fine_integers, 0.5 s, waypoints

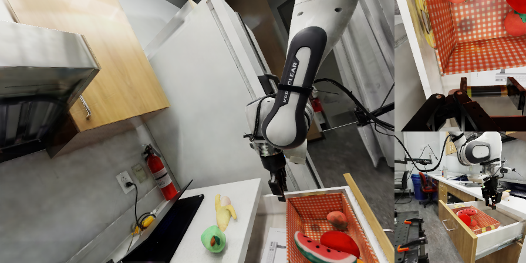R 565 -77 5, 14 -3 -99, 3 100 -2, 49. Camera 361 455 378, 63 -77 -8, -72 -54 -44
56527,-7708,490,367,30031,-358,4939

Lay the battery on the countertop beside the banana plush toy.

71970,-7331,5236,6658,29553,-657,931
